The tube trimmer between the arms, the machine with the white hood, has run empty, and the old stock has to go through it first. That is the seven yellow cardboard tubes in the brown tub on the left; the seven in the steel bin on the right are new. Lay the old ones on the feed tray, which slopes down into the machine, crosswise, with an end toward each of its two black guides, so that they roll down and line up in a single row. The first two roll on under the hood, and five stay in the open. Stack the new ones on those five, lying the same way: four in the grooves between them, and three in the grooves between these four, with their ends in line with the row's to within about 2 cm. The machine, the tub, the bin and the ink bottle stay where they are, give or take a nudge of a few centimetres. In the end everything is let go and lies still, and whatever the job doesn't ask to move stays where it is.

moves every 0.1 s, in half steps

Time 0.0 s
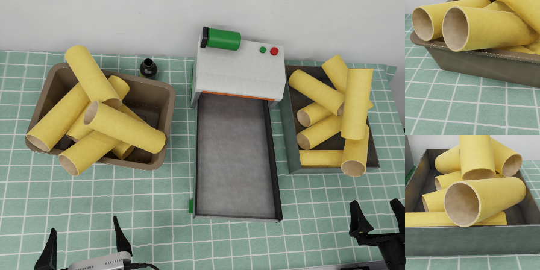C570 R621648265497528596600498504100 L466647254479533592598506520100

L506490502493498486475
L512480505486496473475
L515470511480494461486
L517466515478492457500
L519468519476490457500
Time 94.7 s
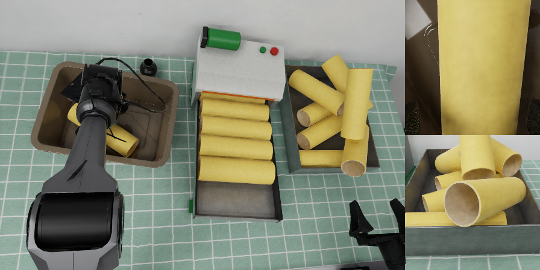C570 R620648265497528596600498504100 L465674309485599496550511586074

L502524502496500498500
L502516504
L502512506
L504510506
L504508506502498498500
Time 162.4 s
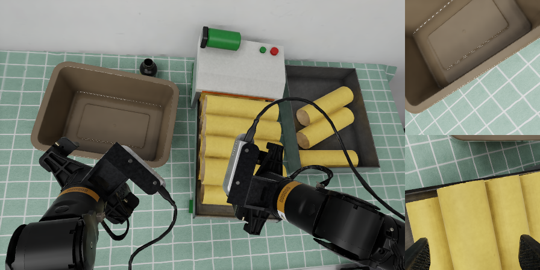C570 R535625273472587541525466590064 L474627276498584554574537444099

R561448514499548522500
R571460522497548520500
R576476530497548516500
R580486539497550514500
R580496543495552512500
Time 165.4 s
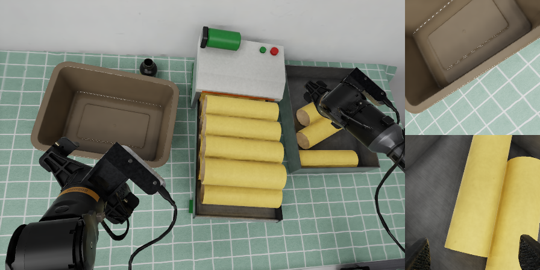C570 R603652326543582538567499426064 L474627276498584554574537444099

R544522531512536501500
R539518524508526498500
R533516520504518498500
R531514520502514498500
R527512518500512498500
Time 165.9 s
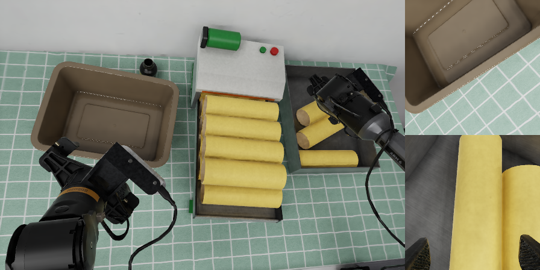C570 R609658331548580535555503417064 L474627276498584554574537444099

R523510515502510498500
R521506513502508498500
R519506511502508498500
R519506513502508498500
R517506513502508498500
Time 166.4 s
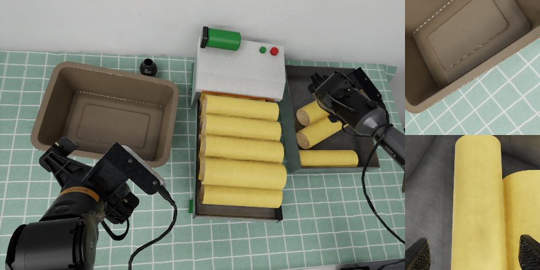C570 R611661333550580533551503414064 L474627276498584554574537444099

R515502511
R512498507
R510494505
R510494503
R510494503
R510494503
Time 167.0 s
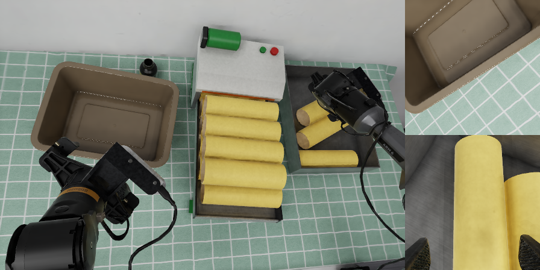C570 R612661334551580532550503414064 L474627276498584554574537444099

R508496502
R506496500
R504498498
R502500496
R502500496
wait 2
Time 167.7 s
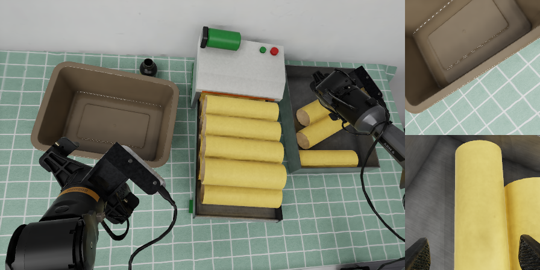C570 R613661334551580532550503413064 L474627276498584554574537444099

hold
hold
hold
R504526502488500503500
R508552504478500507500
R512562509475500509500
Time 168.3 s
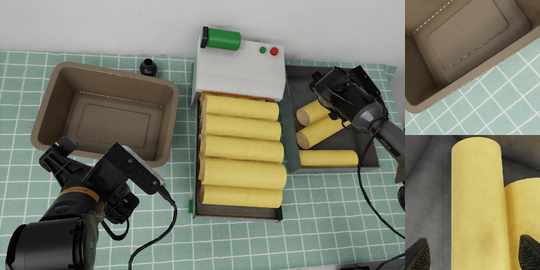C570 R614665335551582527549499413064 L474627276498584554574537444099

R512562509477500509500
R509550511484498507500
R507540512488498505500
R503532510492498504500
R501528510492500504500
